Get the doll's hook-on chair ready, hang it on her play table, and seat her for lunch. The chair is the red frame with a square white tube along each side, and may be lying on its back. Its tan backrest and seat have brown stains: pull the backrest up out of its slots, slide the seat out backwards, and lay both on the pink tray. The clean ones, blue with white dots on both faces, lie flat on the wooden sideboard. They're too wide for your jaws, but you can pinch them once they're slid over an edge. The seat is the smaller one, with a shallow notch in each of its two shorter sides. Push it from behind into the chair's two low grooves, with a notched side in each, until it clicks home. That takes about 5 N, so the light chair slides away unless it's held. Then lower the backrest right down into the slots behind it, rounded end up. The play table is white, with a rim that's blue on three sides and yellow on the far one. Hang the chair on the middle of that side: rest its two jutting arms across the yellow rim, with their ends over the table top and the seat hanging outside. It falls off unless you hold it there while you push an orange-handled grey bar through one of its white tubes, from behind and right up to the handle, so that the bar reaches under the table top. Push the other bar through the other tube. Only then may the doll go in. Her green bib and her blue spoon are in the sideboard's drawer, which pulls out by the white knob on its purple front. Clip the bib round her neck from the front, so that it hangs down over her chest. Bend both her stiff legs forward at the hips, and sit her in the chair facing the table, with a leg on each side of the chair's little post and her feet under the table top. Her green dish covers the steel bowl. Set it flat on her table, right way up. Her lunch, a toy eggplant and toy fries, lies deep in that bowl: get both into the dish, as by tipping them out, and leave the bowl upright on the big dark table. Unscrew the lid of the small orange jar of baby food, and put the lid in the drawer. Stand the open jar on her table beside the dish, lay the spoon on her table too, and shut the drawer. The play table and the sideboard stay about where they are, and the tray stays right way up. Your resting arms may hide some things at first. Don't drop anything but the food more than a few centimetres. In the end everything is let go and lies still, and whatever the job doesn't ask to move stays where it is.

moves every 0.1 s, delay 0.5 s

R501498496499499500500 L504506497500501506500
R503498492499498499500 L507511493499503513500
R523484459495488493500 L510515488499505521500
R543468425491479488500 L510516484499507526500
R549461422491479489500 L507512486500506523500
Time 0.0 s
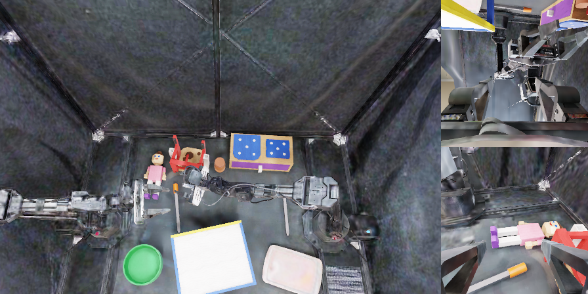C564 R454770339412539528471503404065 L453748316599507510490506599065

R548470435495483489500 L503507489500505518500
R553482450497487488500 L496509487500506524500
R560486457497488486500 L490512483501507533500
R566488460498489485500 L482511482502508536500
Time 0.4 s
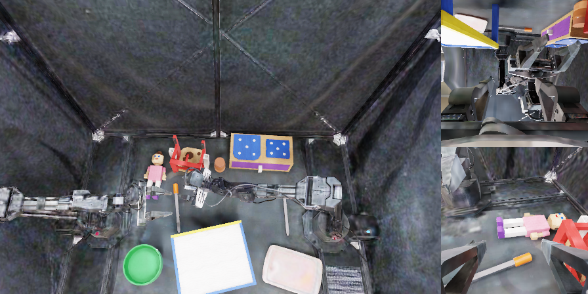C564 R459771332413546519478500402065 L454755313596527506492505600065

R570491464499490484500 L477505484502508535500
R573496472501492483500 L477499490502505529500
R576500477502493483500 L479494492503504523500
R577504485504496483500 L483492494502504516500
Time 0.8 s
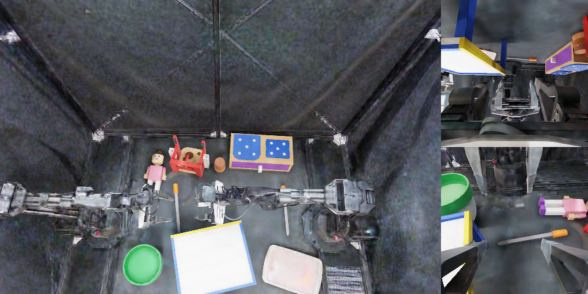C564 R477762310420560497498493400065 L453762309583556500498503600065

R577505492505497483500 L487491496502503512500
R571507498505499484500 L492490499501501508500
R566509502506500485500 L494490498501501505500
R554509504505501487500 L498491499
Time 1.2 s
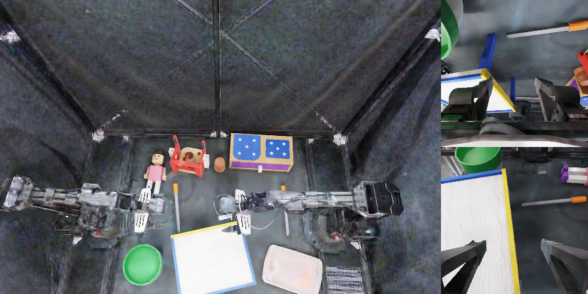C564 R502759298434574488507491401065 L444766304552585496506501600065

R545509505505501489500 L501492499
R533508505504502492500 L503492500
R524507504503502494500 L503493500
R517506503502501495500 L503493500
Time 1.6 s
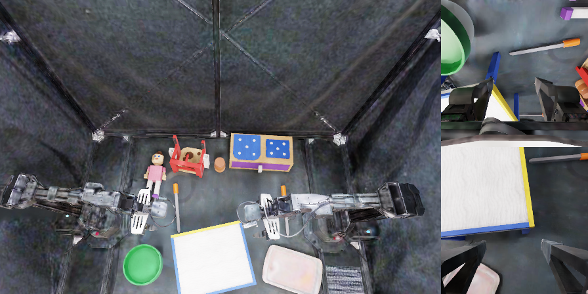C564 R525760294448585490509493401065 L439766303538593497509500600065

R513505502502501495500 L503493499
R507505501501500497500 L503492500
R503505500 L503493500
R500504499 L503493500
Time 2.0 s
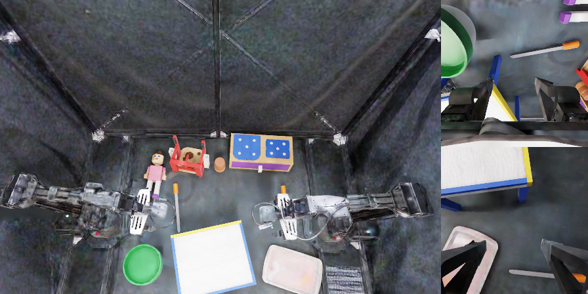C564 R543762296460591496506498400065 L438766302534594497510500600065

R499503499 L503493500
R499503499 L503493500
R499503499 L503492500
R499503499 L503493500
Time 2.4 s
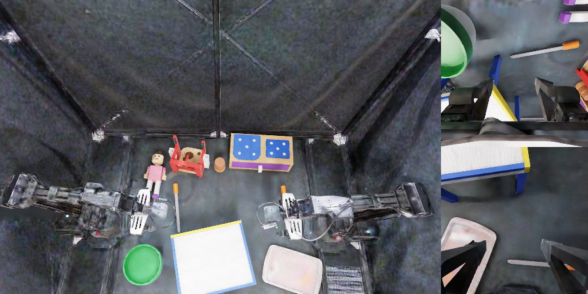C564 R548762297462593497504499400065 L438766302534594497510500600065

R499503499 L503492500
R499503499 L503493500
R499503499 L503492500
R499503499 L503493500
R499503499 L503493500
R499503499 L503492500
R499503499 L503493500
R499503499 L503492500
R499503499 L503493500
R499504498 L503493500
R499503499 L503493500
R499503500 L503492500
R499503499 L503492500
R499503499 L503492500
R499503499 L503492499
R499503499 L503492500
R499503499 L502494500
R499502499 L501494500
R499502500 L502494500
R499502500 L502494500
R500507510501508499491 L503494512499494499500
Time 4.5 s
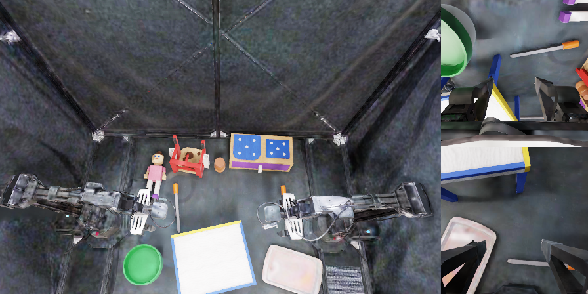C564 R548762297462593497505499400065 L438765302535594497510500600065

R502512520501517500491 L504495525498488501500
R504520536502528501480 L506495545497479503500
R505523547503536502485 L507494558496473504500
R506526554504541502477 L508493567495468505495
R507527556504542503483 L507494571495467505495
R508528557504542502475 L507493573496466505495
R508528558504542502483 L507493573496465505500
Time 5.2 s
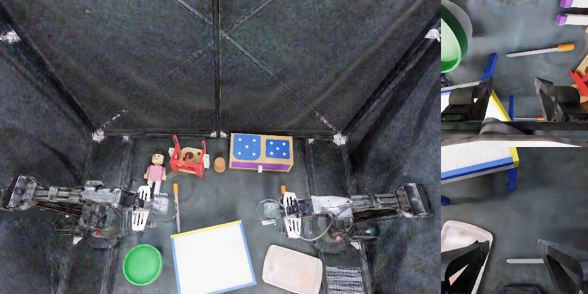C564 R548764299463593501496499400057 L439765305534594498504501600065

R509528557504541501487 L507493573496465506500
R509528557504541501494 L507492573496466506500
R509525552504537501500 L506492571496467505500
R509524547504534501500 L505492569497469505500
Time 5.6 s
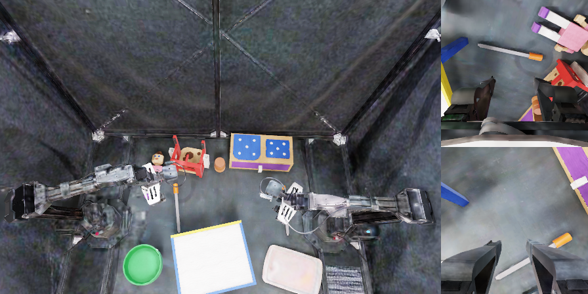C564 R551774318467591524443501418023 L442764330525597504463505593060

R507519539503527500500 L504492561498472504500
R505515533503522500500 L503491554498475504500
R502508526503517501500 L502490543499480503500
R500505520503513501500 L502489536500483502500
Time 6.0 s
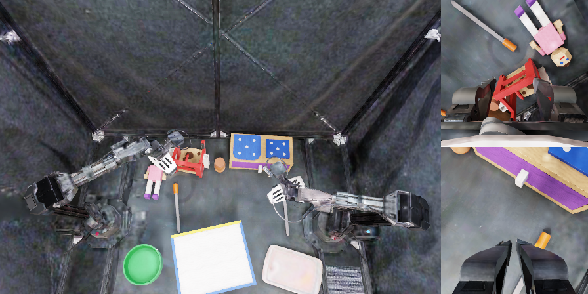C564 R554783338482590541409501459003 L446764356513599506428505569059

R500503516502509501500 L500489527501488501500
R500502513502507500500 L500490521501491501500
R499500509501504500500 L499489516501492500500
R498498506 L498489514501493499500
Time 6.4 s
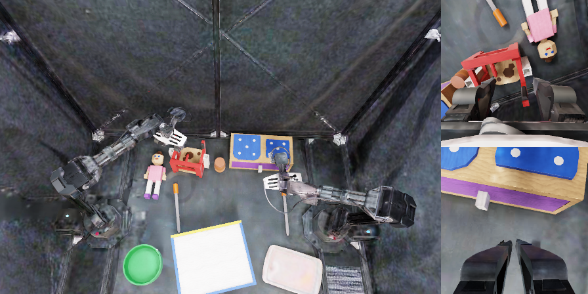C564 R557791350497588547400501493002 L449765376504600504409502541059

R499498505 L498489509502496499500
R499497504 L498489505502497499500
R498497504 L498489503502498499500
R499497504 L498489502503499499500
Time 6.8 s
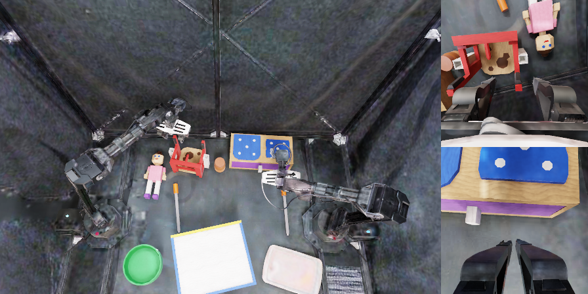C564 R558793354502588548400501503002 L450765384500600503404499529059

R499498504 L498489502503499498500
R499498504 L498489502503499498500
R499498504 L497489501502499498500
R499497504 L497489501
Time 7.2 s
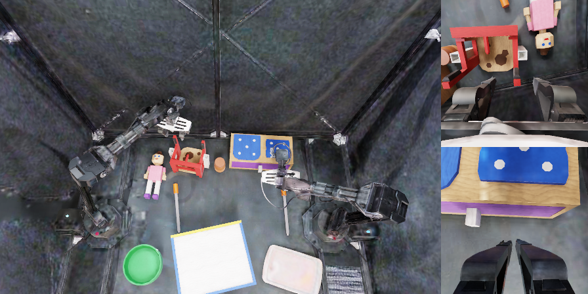C564 R557793355503588548400500505002 L451765387499600502403499524059

R499498503 L497489500
R499498503 L497489501
R499498503 L496489501
R499498503 L497489501
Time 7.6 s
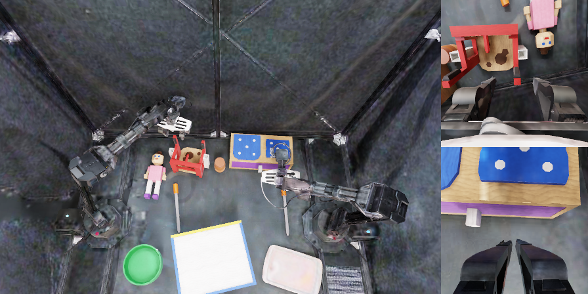C564 R557793355503588548400500505002 L451765388499600502403499524059

R499498503 L497489501
R499498503 L497489501502498499500
R499498503 L497489501
R500498502 L497489501
R499498502 L498489502503499498500
L498488502503499498500
L498489502503499498500
L497489501
L497489501
L497489501
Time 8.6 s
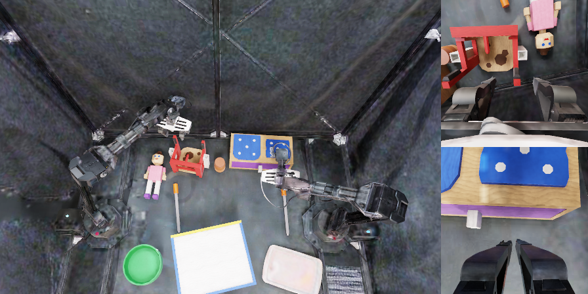C564 R557792355503588548400500505002 L451765387499600502403499524059

L497489501
L496489501
L496489501
R500500503 L497489501
R500501505 L497489501
R500500507 L496489500
R500500507 L496489500
R500500507 L496489500
R499500508 L496489500
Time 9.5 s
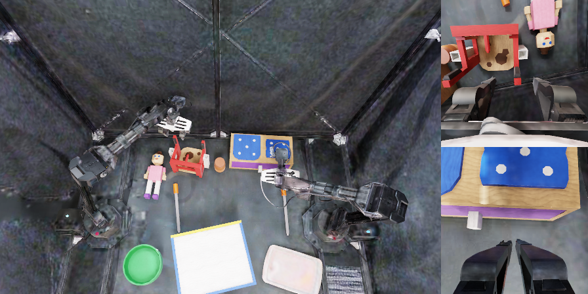C564 R557792356503587548400500505002 L451765388499600502403499524059

R499500508 L497488501
R499499508 L497489501
R499500507 L497491500
R499500507 L497493500
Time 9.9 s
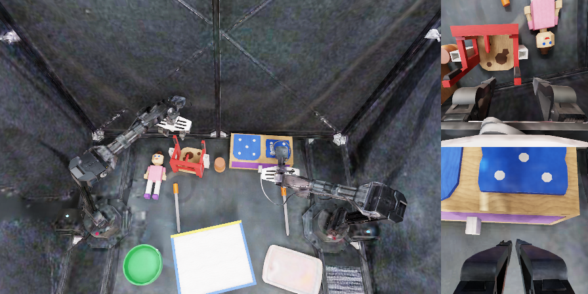C564 R558792358503587548400501505002 L451765388500600502403499524059

R499500507 L498493500
R499500507 L498493500
R499500506 L498493500
R499500506 L498493500
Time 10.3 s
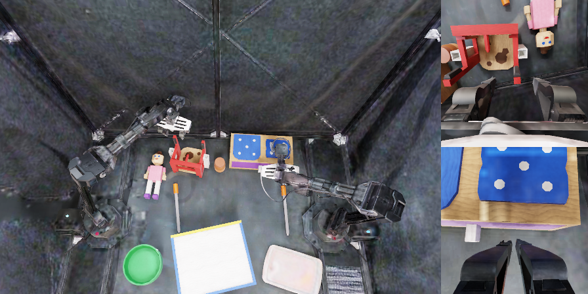C564 R558792361503587548400501505002 L451764388500600503403499524059

R499500507 L498493500
R499500507 L498493501
R499499507 L498493500
R499500508 L498493500
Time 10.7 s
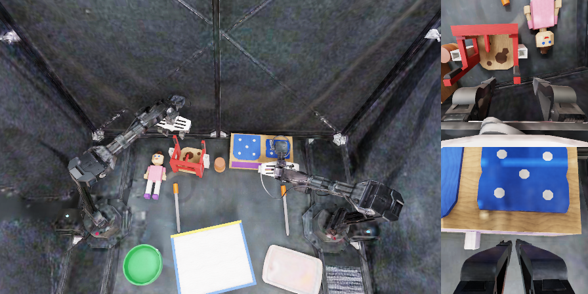C564 R558792364503587548400501505002 L451764388500600503403499524059

R500500500500500500500 L498493500
R500500500 L498493501
L498493500
L498493500
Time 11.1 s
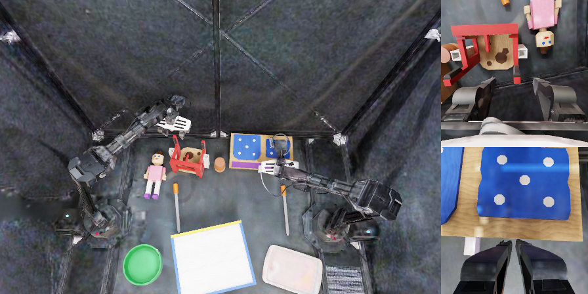C564 R558792365503588548400501505002 L451764388500600503403499524059

R499499490 L498501501
R497499480 L497509502
R482499479501499501500 L497515501
R469498482 L496517501
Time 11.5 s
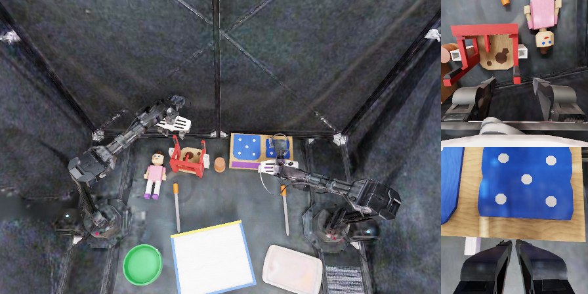C564 R557793365503588547400501505002 L451764388500600503403499524059

R457499489 L497517501
R450499493 L497518501
R453499496 L498518501
R460500496 L498519502
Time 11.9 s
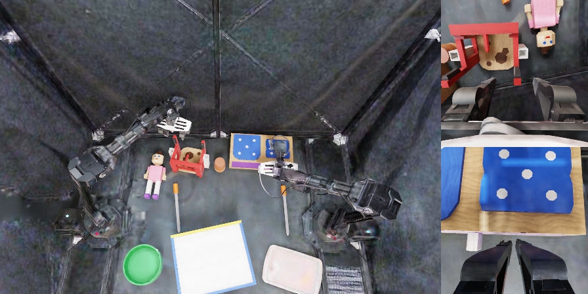C564 R556793363504588548400501506002 L451767388500600504403499524059

R469499497 L498521502
R476499496 L498524501
R482498496 L497524501
R486498496 L497523501
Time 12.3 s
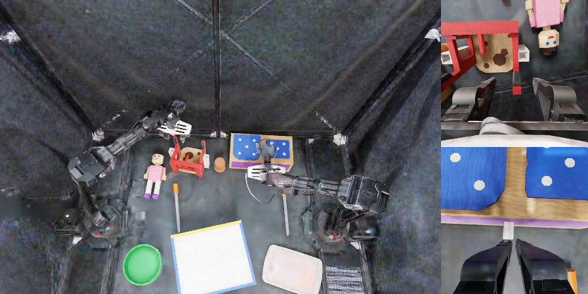C564 R542793360503587549400501505002 L451773388501600504403500524059

R492498497 L497519501
R495498497 L498515501
R497498496 L498509500
R498498496 L498506500
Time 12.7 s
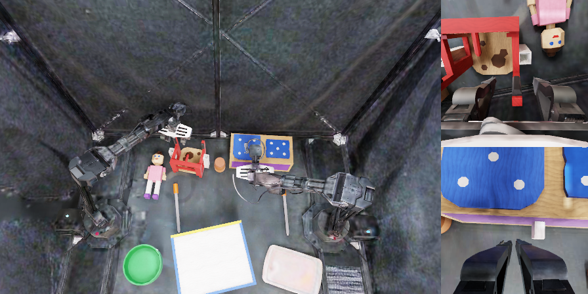C564 R532793361503587549400501505002 L451780389502600505403500524059

R497497496 L497504500
R497497496 L497503500
R497497496 L497503499
R498498497 L498503499
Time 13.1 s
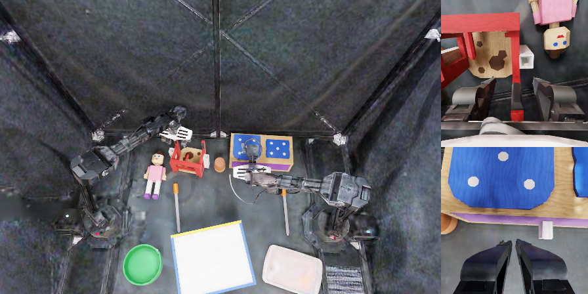C564 R530793361503587549400501505002 L451785389502600505403500524059

R498498497 L498502499
R497498496 L497502500
R498498496 L498502500
R498498496 L498502499
R498497497 L497502500
R498498496 L497502500
R498498496 L498502499
R497497496 L497502500
R498498497 L498502500
R497497496 L497502500
R497498496 L497502500
R498498496 L498502499
R498498497 L497502500
R498497497 L498502500
R498498496 L498502500
R498497497 L498502499
R497498496 L497502500
R497498496 L498502500
R497498496 L497502500
R498498499 L498502499
R498497502 L498502499
R498498505 L498502500
R499498506 L498502500
R500499508 L498502500
R500498508 L498502500
R500499508 L499502500
R500499508 L499502500
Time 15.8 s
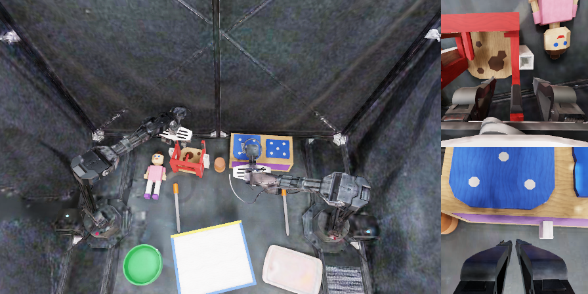C564 R529793361503587549400501505002 L451786389501600505403500524059

R500498508 L498502500
R499498508 L498501500
R500498508 L498501500
R500498508 L499501500
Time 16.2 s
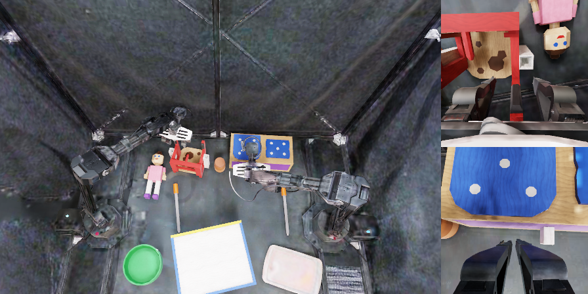C564 R529793363503587549400501505002 L450786389501600505403500524059

R500498508 L498502500
R500499508 L499501500
R500498508 L499501500
R500498509 L499501500
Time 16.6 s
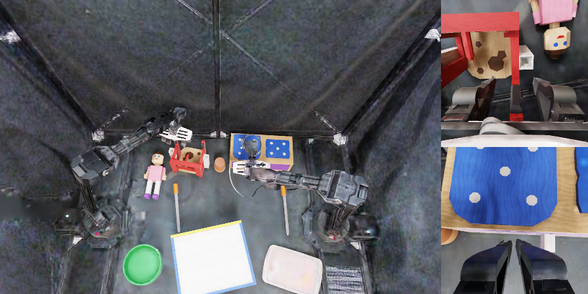C564 R529793366503587549400501505002 L450786389501600505403500524059

R501498511 L499501500
R500500500500500500500
R500500500
hold
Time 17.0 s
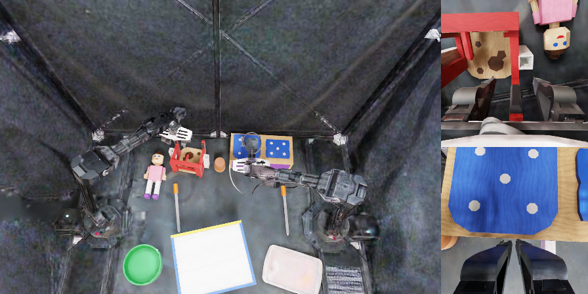C564 R529793368503587548400501504002 L450786389501600505403500524059

hold
hold
hold
R497502496 L499501499500500500460
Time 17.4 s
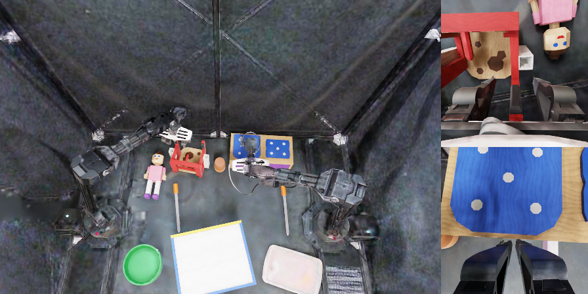C564 R528793368503588548400501503002 L450786389501600505403500523059

R495504490 L499500499500500500460
R492510491500501500500 L500500500500500500460
R491515494500502500500 L501499500500500500475
R491516497 L501499500500500500489
R491513498501502501500 L501499501500500500489
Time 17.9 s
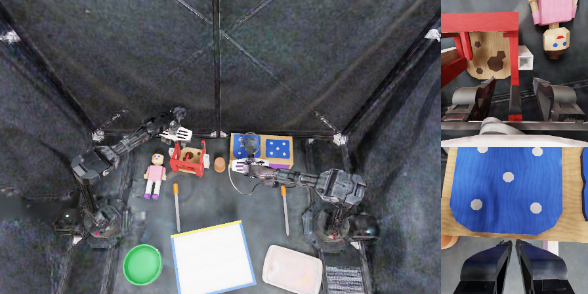C564 R528794368503588548400501504002 L450787389501600505403500523059

R492510498 L501499501500500500489
R493508498500501501500
R495504498
R496501498
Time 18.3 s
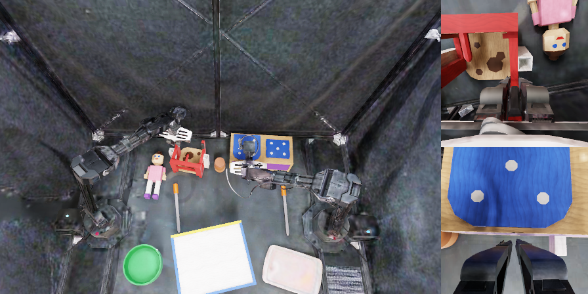C564 R527797366504588548400501507002 L450787389500600504403499523012

R497499498
R498499497
R498498497
R498499497
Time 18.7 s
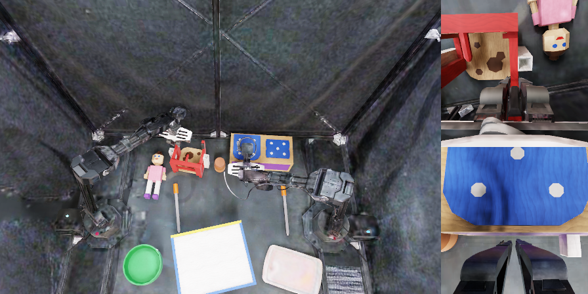C564 R525801367505587549400501509002 L450787389500600504403499523012

R498499497
R498499498
R498499498
R499499499
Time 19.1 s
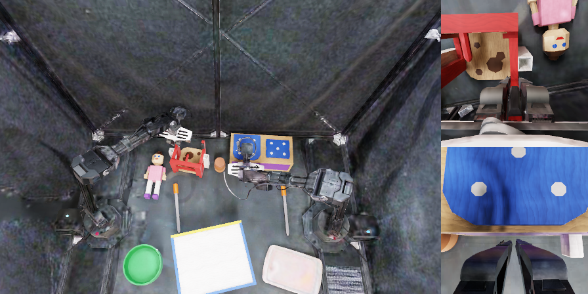C564 R524802367505587549400501509002 L450787389500600504403499523012

R498499499
R499499499
R499499499
R499499498
R498498499
R498499499
R499499498
R499499498
R499499498
R499499498
hold
R502499499
R504499498
R507499498
R510499498
R510497499
R510496500
R511497500
R511497500
R512496501
R512497501
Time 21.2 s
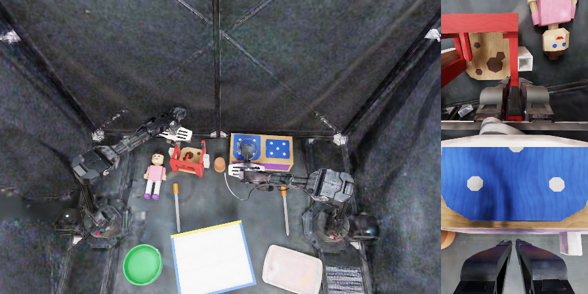C564 R525802366505587548400501508002 L450787389500600504403499523012

R512497501
R512497501
R511497501
R512497500
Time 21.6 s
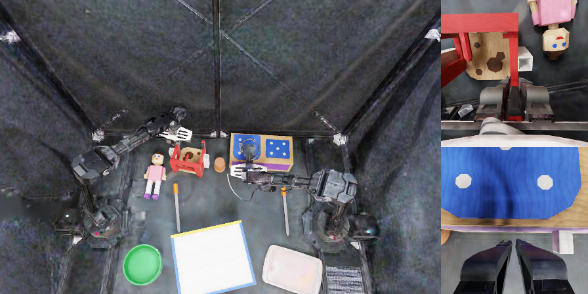C564 R528802365504587548400501508002 L450787389500600504403499523012

R512497501
R512498500
R512498500
R511498500
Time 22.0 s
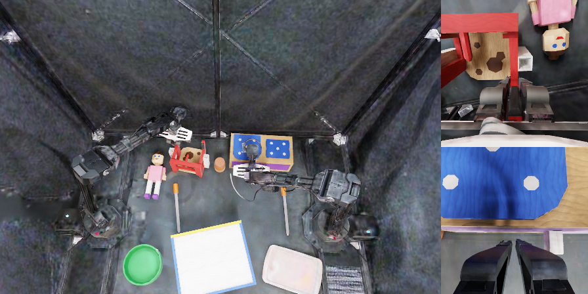C564 R530802365504587548400501508002 L450787389500600504403499523012

R512498501
R512498501
R512498500
R512498500
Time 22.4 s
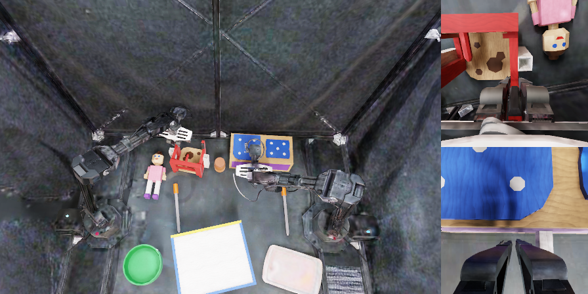C564 R533802365504587549400500508002 L450787389500600504403499523012

R512499500
R514500500
R500500500500500500500
R500500500
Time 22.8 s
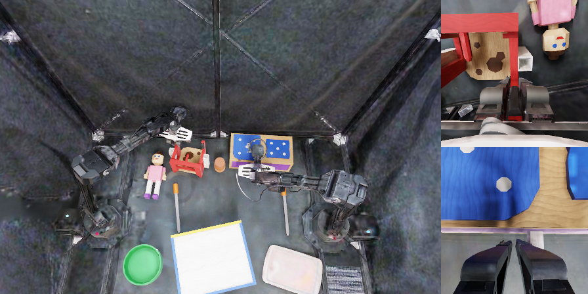C564 R536802365504587549400500508002 L450787389500600504403499523012

R502501500
R502501500
R502501500
R502501500
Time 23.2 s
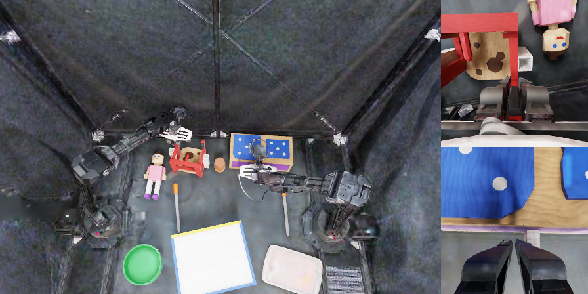C564 R536801364502587549400498507001 L450787389500600504403499523012

R504501500
R504501500
R503501500
R503501500
R510501499
R511501499
R511501499
R509501500
R509502501500501499505
R509502501500501499505
R510502501
R509502500
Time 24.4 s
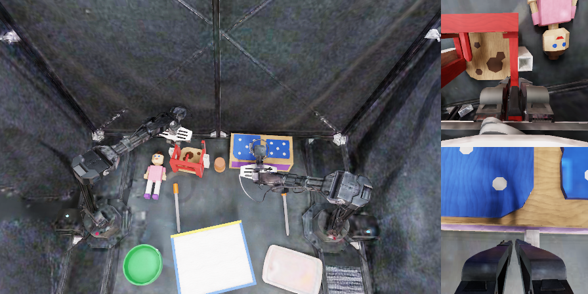C564 R537801364501587549400498506001 L450787389500600504403499523012

R509502501
R509502500
R500500500500500500500
R500500500
